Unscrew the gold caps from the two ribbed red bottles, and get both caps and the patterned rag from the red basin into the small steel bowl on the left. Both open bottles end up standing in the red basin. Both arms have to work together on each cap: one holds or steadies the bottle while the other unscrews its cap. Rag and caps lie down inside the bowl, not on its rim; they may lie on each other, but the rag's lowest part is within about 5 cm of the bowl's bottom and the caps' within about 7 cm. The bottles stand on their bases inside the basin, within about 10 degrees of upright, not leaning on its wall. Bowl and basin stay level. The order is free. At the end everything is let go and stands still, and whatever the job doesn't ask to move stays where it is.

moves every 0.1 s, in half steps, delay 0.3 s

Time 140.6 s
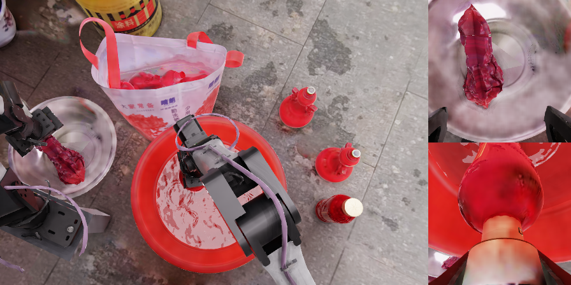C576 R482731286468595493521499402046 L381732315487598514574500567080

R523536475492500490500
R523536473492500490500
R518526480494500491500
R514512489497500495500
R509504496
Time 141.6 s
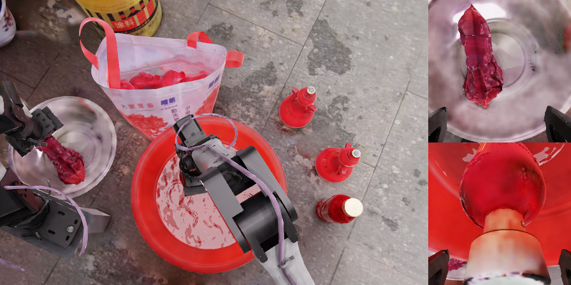C576 R482733286467594492521499402088 L381732315487598514574500567080

R487516505488498578500
R480510502487496584500
R472502502491494590500 L512490499500514500500
R465492507493494593500 L524482499498526500500
R467500509496494585500 L558460494492560500500
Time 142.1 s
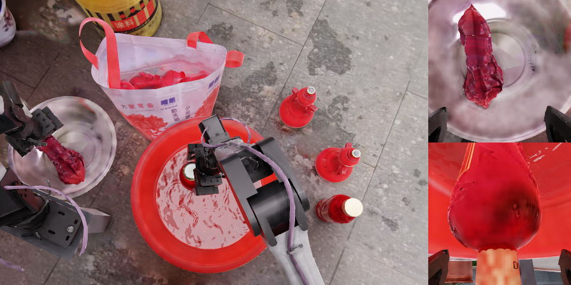C576 R486739286445583487517495402088 L381732315487598514574500567080

R470508504495494575500 L584444492487590499500
R474518503499494553500 L607434483485614499496
R478524503502494536500 L615436473483626497500
R484528503503494524500 L622442458481630498495
R486532503504496518500 L623448451479632498500
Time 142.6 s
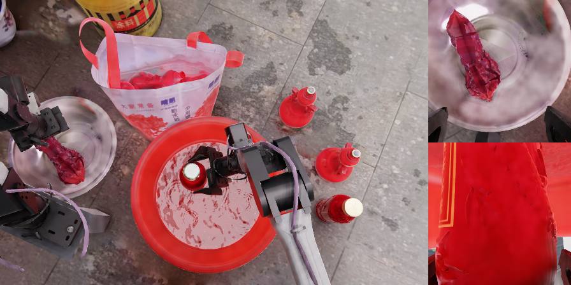C576 R485748286416551483517496402089 L390724315489598516591503542079

R488522502503496516500 L625452443482634500500
R490512502501496514500 L624454437484634499500
R491496504501496514460 L626460428487632499500
R489486506502498512460 L625464424490630500500
R492482500500498510460 L624472420496630499500
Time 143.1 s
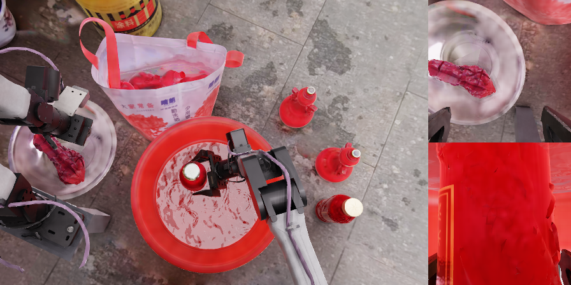C576 R484758286412544482518497402089 L414710313499599515591507459074

R492482500501498512460 L623478417500628498500
R491478498501498506460 L621484417503628497500
R489472498502498500490 L624486418507626494500
R485462499505496487490 L621490427509620494500
R480452502505496474490 L624490439512614489500
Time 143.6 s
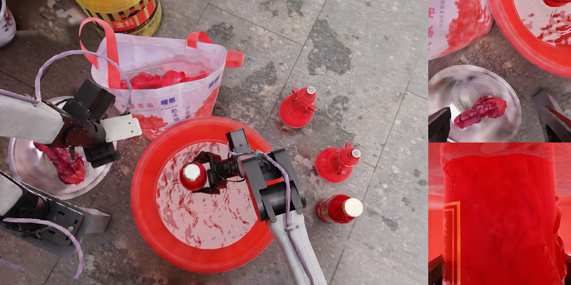C576 R484759287412543483519498402077 L440703301510599513526510404074

R475442509507496468490 L617516455512606491500
R472434520509498467490 L604546461511598494500
R472432531510500478490 L575564476507578496500
R470430543512502487490 L559564488507560494500
R470432553512502499490 L545546499506540491500
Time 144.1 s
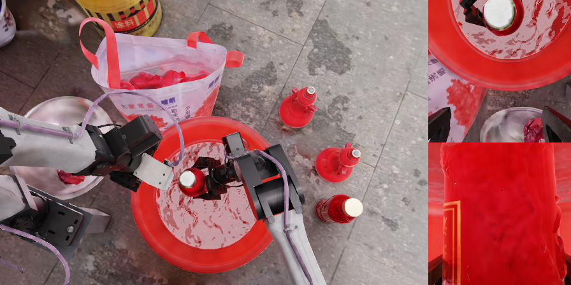C576 R484758281420557481520496402077 L463702288519598509452517414074

R467430558514502507490 L539532500504528491500
R465430558513500514490 L531516500502518491500
R465430558513500514490 L524510497498512492500
R465430558514500516490 L516508497497508495500
R463430559514500516490 L509508494495506497500
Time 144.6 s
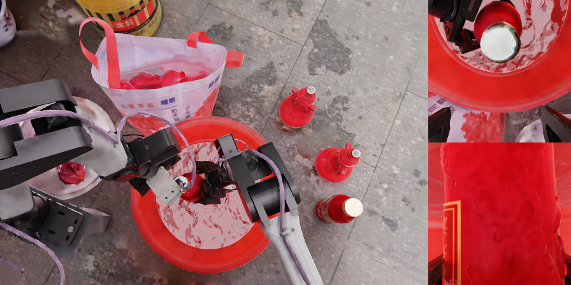C576 R485758279430568480520492402077 L469712286520598507428519433074

R465432557514500516490 L506510491495504497500
R468438550512498516490 L506510491493504497500
R473454534509498514490 L507508492494502499500
R481474516504498511490 L505504495
R489490498500498508490 L505500495
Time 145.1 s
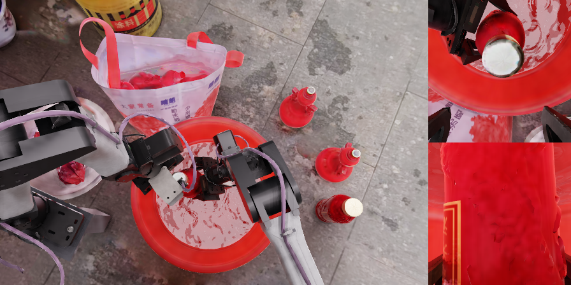C576 R484754283429568483519495402077 L471713286523597507426522436074

R496500491 L497502497
R498502492 L495502497
R501504494 L495502497
R501506496 L495502497
R503506495 L496502499
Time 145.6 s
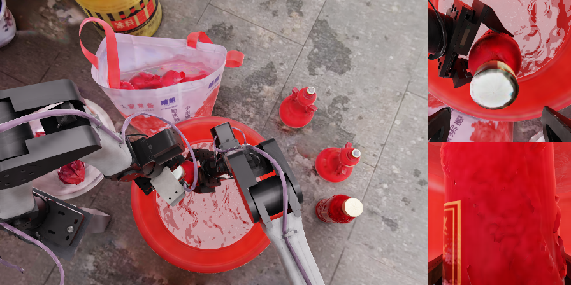C576 R480749287425565484520499402077 L473713286524597505426521436074

R503506495 L496502499
R503506495
R503506495
R503506495
R503506495
R503506495
R501506496 L508510498
R501506496 L515522495
R503506495 L524540497502500498491
R503506495 L533550501503498495491
R503506495 L533542509505498493493
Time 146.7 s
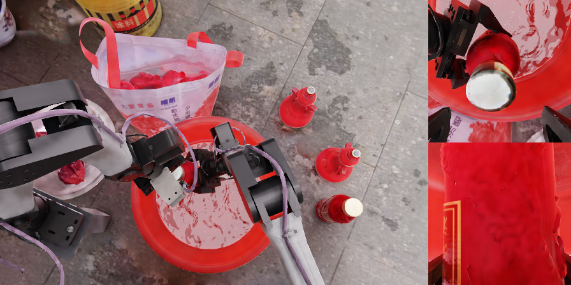C576 R480749287425564484520499402077 L472715285522598504425519436074

R501506496 L529528510505498493500
R501506496 L521510510505496493460
R502506498 L516502509503496495460
R504504499 L506500501502498498460
R504504499 L502500500500498500460
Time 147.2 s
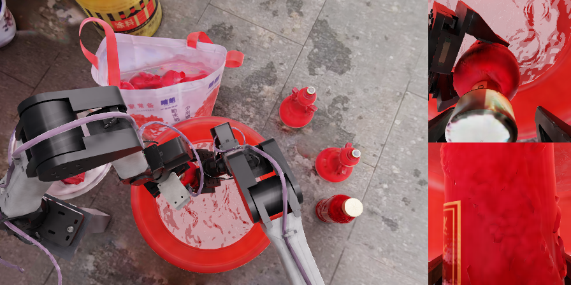C576 R480749286425565484520500402077 L475723285522597504425520437055

R502504500 L502500502500498500460
L502500500500498500460
L502500502496484499490
L502500502493468497490
L502498502483428496490
L500498502474396493490
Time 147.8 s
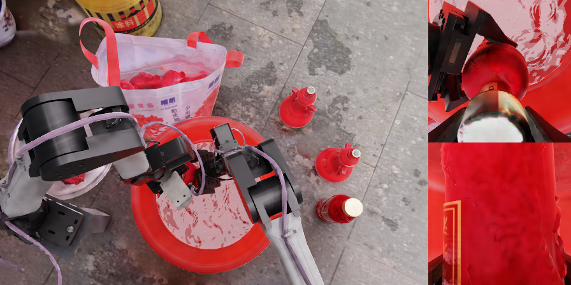C576 R480749286425564484520499402077 L476723285523597505426521436045

L501496504468366493490
L501496504463350491490
R501500504 L501496504461342490490
R503500503 L501494506461340490490
L501492504459338490490
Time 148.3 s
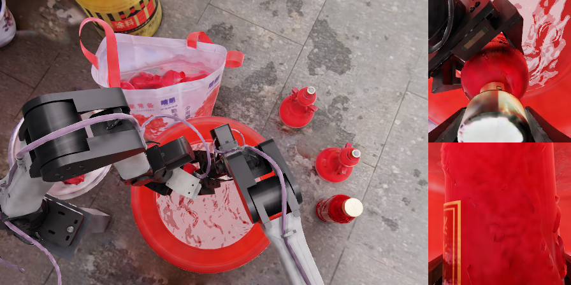C576 R480749285425564483520499402077 L476724284523597504465512407045

L501488504459336490490
L499484504459336490490
L497480507461336492490
L495468505461340492490
R497494503 L493460506463344491490
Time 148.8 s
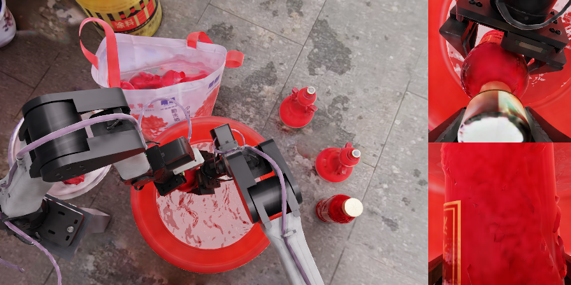C576 R480750285425564484520498402077 L476724284523597504557489419045

R497494503 L489442504472376494490
R497494503 L484430503478406494490
R497494503 L482432504487442497490
R497494503 L482440502494466499490
R497494503 L480466502497482503490
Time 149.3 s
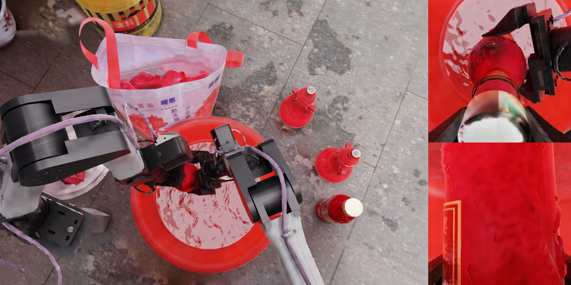C576 R481750285426565484520498402077 L476716283525597504597475501045

R497494503 L480482502499490504490
R497494503 L482492504499494504490
R498494502 L487492505
R498494502 L493492508
R498494502 L495490507
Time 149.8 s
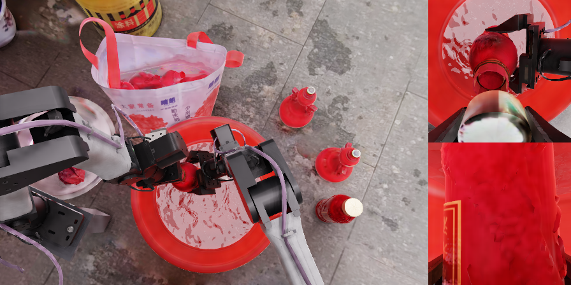C576 R481750286426565484520498402077 L475710283525597504596475515045

R498494500 L497490507
R498494500 L499492504
R498496500 L499498504
R498496502
R498496502
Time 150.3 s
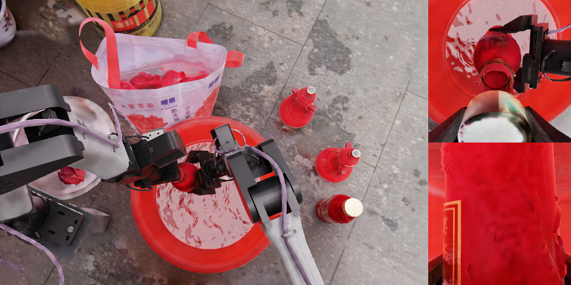C576 R481750286426565484520499402077 L474709283525597504595475516045

R498496502
R498496502
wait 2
R498498502499500504490 L483504508502506502490
R500498502498500509490 L466506515505510503490
R500500502496500519490 L424510537507524505490
R502504502495500526490 L397512555511536504490
R506514499494500530490 L380510569515548503490
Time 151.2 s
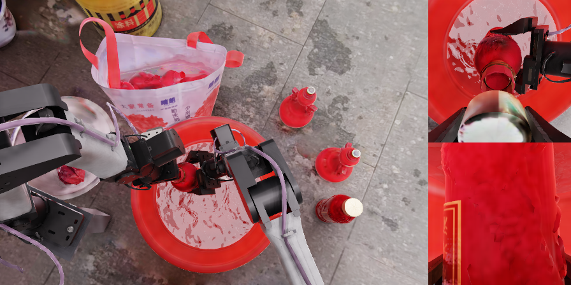C576 R480750285425564483520498402077 L470710284523597504596477516045

R512530487491500533490 L380510570516560501490
R513544473487498527490 L383514574518570500490
R509550465485498524490 L383518576520576500490
R505548466487498515490 L379530573521580502490
R502544471490498510490 L377540565517582504490
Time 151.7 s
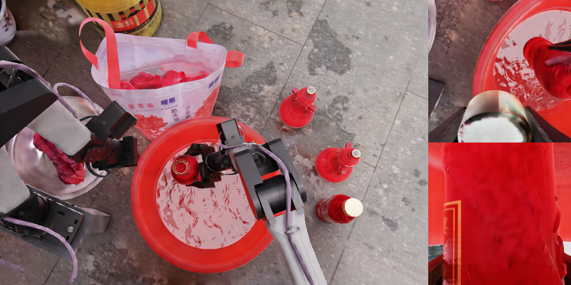C576 R480747290416551485520503402077 L445713295516599505598483505045

R503540475491498508490 L382550568517584504490
R503542477493500506490 L384556578521584504490
R506538472491500504490 L387570575519582504490
R508536470490500502490 L390580568519578504490
R508532470490500502514 L399596562517576503490
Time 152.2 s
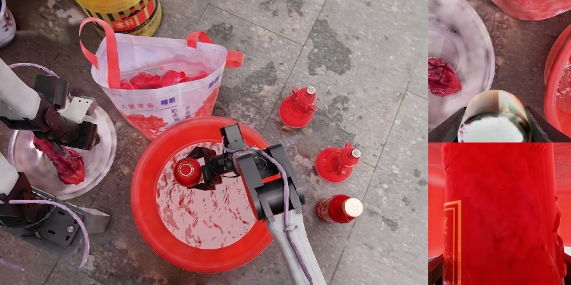C576 R480753289412545483520502402077 L416720309515599507596488475045

R507528474490500502513 L408606556515570503490
R507526474490500502511 L424622549513562501490
R513542473491502494500 L439634540510556500490
R521546465489504486500 L468648521508544498490
R524540466490504482500 L490658508505532495490
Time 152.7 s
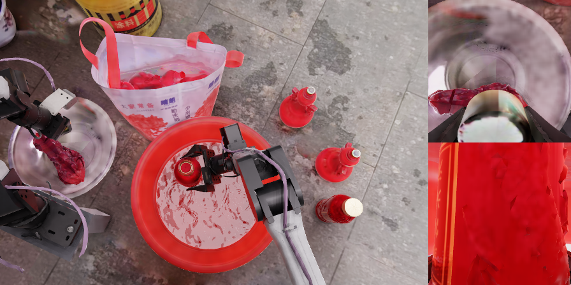C576 R478750290409538482522505402089 L388741325512599512580497440045

R524516466490504482500 L510656498505522493490
R522488477492504481500 L516648499505514493490
R519466486494504483500 L515608501505508493490
R517458494496504482500 L513576505507506494490
R524436497499504484500 L511542506505504495490
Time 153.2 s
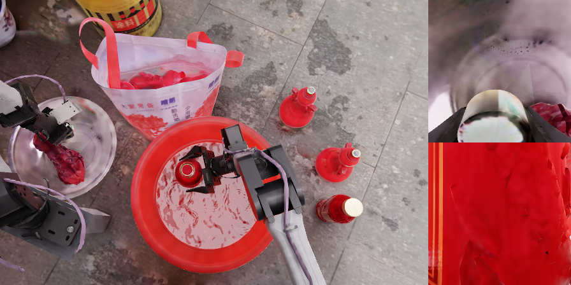C576 R479748287409536480522501402089 L382773327513599510568498427045

R533420493496504482500 L513530503505504493490
R544394495496504482500 L516520497503504493514
R549378500497504484500 L519516492502504491514
R570378491495506485500 L520514488500504492512
R587386477492510483500 L520514490500504492500
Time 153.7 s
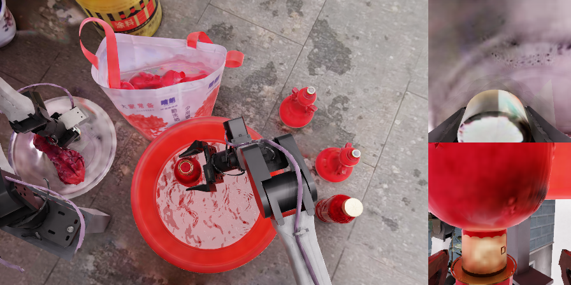C576 R481729287409537481522502402089 L381782329512599512568501426045

R622424449488520482500 L520494490500502492500
R645456432484526483500 L520476490500502492500
R661496421484532483500 L518426490500502492500
R665520420486536484500 L508376507505502495500
R662532416489536486500 L493334534510502498508
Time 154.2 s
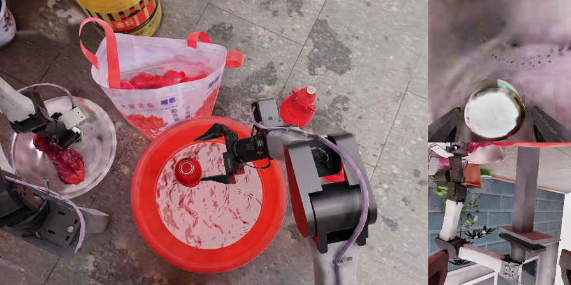C576 R495698289407536490513506401089 L382782328513599512567500426056

R660532417491536486500 L484322550515502501508
R656530416493532485500 L487336546512502499510
R655526410491530486500 L498356521505502497506
R649526403487528486500 L509400502501502494505
R643528394483526489500 L515432493496502493500
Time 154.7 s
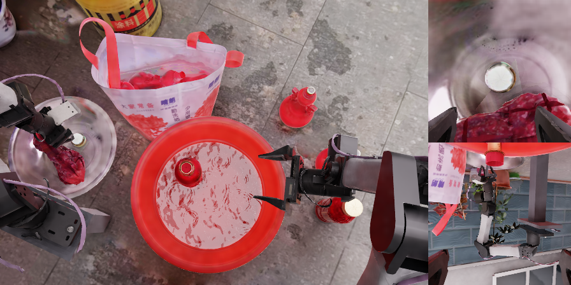C576 R534695278409536522478503403089 L382753328513598512567500426066

R633528386478522492500 L512466491496502493500
R627528385475520497500 L511482494499502494500
R618530383472518504500 L510488500
R608530381471516510500 L507486505
R600534385472516514500 L504486509
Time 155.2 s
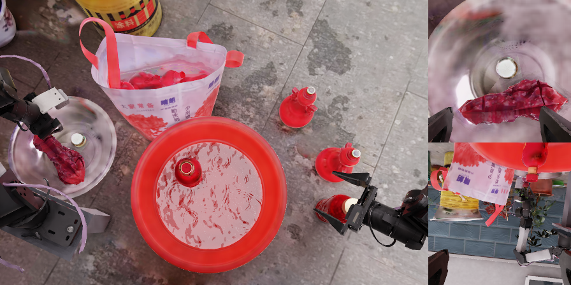C576 R572694268425539554446512417089 L382740327514598511567499426071

R593536390473516518500 L502486512
R568568406474512522500 L502488512
R545598423475508526500 L504492507
R499634447477500527500 L503496503
R462652467477492527500
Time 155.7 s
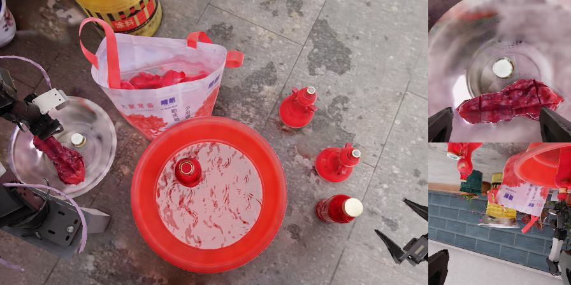C576 R608697254446542573425516435089 L383739328515598512567499426071

R439650480479488525500
R438644487480486521500
R438624489481488516500
R442608488481488516500
R443584483481490516500
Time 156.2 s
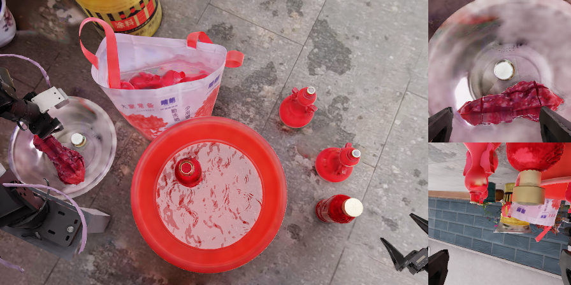C576 R613720251447540575421510439089 L383739328516598512567499425071

R447568483481490516500
R444550479481490518500
R444540477482490520500
R442536476482490520500
R439536474482490522500
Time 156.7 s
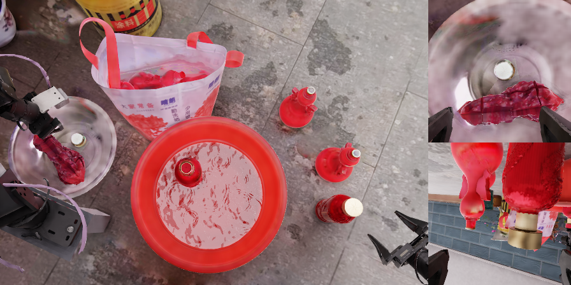C576 R613730252448541574422512438089 L383739328516598513567499425071

R439534474480490523500
R437534474480490523500
R442530476482490520500
R455520479483492516500
R474510483488492509500
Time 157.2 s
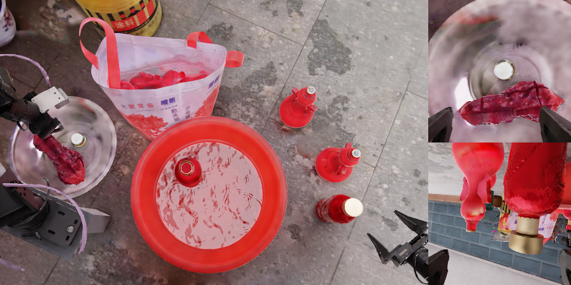C576 R612732252447541574422511438089 L383739328516598513567499425071

R487504488493496504500
R497502495
hold
hold
hold
